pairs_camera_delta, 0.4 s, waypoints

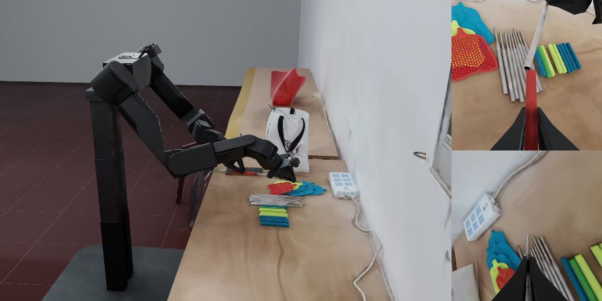R 250 109 1729, 68 63 38, -46 77 -45, 4. L 65 80 1848, 63 74 -22, -38 5 -92, 13. Camera 821, 0 -94 -34

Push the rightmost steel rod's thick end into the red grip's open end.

R: position x=+0 y=+1 z=-2 rotation rx=-0.3 ry=+0.0 rz=+0.0 grip=-4 | L: position x=+7 y=+0 z=+2 rotation rx=+0.4 ry=+0.5 rz=+0.1 grip=-4
